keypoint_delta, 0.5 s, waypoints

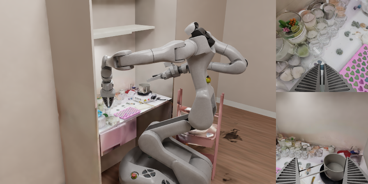R 100 631 2033, -86 38 35, 38 2 92, 119. L -212 771 1823, -3 92 39, 100 0 8, 8. Camera 836, 0 34 94, 100 0 0

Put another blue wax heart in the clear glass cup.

R500500500502500504498500496 L500500494493500499508500500
